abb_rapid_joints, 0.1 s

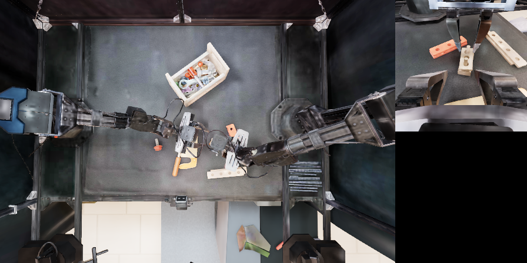R joints 29 -3 48 -27 33 71, -98 -173 29, 11 33 -94, -93 36 2, 27. L joints -2 26 24 28 -23 -21, -62 -92 45, -22 -84 -50, -97 24 1, 45. Camera -65 -60 817, 4 0 -100, 0 -100 0
T_ROB_R: MoveAbsJ [28.8,-3.4,48.2,-26.7,32.8,70.7], vmax, fine, tool0;
T_ROB_R: g_MoveTo 27.2;
T_ROB_L: MoveAbsJ [-2.0,26.4,24.3,27.8,-23.1,-21.0], vmax, fine, tool0;
T_ROB_L: g_MoveTo 45.2;

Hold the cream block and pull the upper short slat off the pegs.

T_ROB_R: MoveAbsJ [28.2,-3.6,48.9,-26.4,32.1,69.6], vmax, fine, tool0;
T_ROB_R: g_MoveTo 13.5;
T_ROB_L: MoveAbsJ [-2.6,27.8,22.9,28.4,-22.9,-21.1], vmax, fine, tool0;
T_ROB_L: g_MoveTo 46.4;
